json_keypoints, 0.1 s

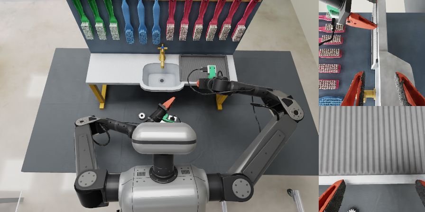R 497 -238 301, 57 -1 -82, -3 -100 -1, 79. L 406 -58 295, 74 -67 0, 0 0 -100, 33. Camera -17 24 1172, 41 -2 -91, -2 -100 1
{"right": {"points": [428.1, -236.7, 399.1, 498.1, -188.3, 301.0, 495.6, -287.7, 300.4]}, "left": {"points": [317.1, 22.8, 294.6, 405.8, -58.1, 268.1, 405.8, -58.0, 321.6]}}

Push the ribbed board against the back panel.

{"right": {"points": [432.7, -237.4, 398.2, 502.5, -188.0, 300.2, 500.5, -288.4, 299.6]}, "left": {"points": [317.0, 22.6, 294.6, 405.7, -58.3, 267.9, 405.6, -58.2, 321.7]}}
